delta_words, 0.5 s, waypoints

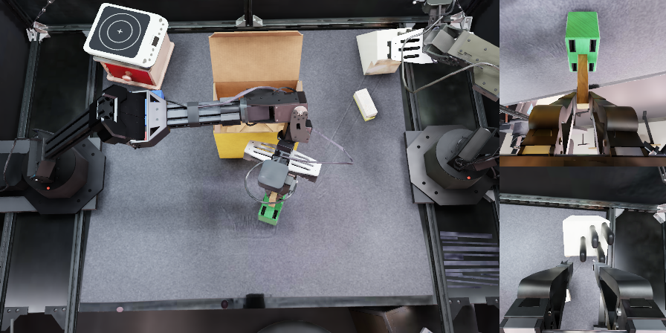R 344 805 517, -5 83 55, 100 0 10, 24. L 44 861 193, -18 81 -56, 94 -2 -33, 14. Camera 1010, -1 96 29, 100 1 0

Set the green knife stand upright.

R right 0 open 1 L left 2 down 12 near 1 tipleft 1 open 22
